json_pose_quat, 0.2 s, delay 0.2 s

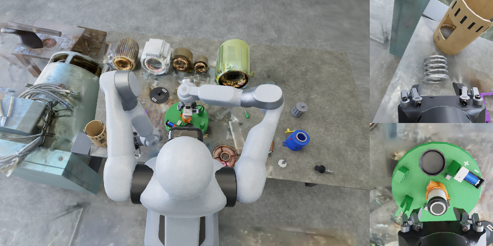R 504 -9 163, 25 1 -97, -6 100 0, 66. L 336 330 62, 23 56 -80, 91 18 38, 64. Camera -170 2 1291, 46 0 -89, 2 -100 1
{"right": {"position": [0.504, -0.009, 0.163], "rotation": [0.127, -0.030, 0.991, 0.003], "gripper": 0.066}, "left": {"position": [0.336, 0.330, 0.062], "rotation": [0.077, -0.563, -0.764, -0.307], "gripper": 0.064}}

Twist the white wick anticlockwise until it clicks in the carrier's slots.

{"right": {"position": [0.506, -0.008, 0.154], "rotation": [0.127, -0.031, 0.991, 0.004], "gripper": 0.065}, "left": {"gripper": 0.065}}
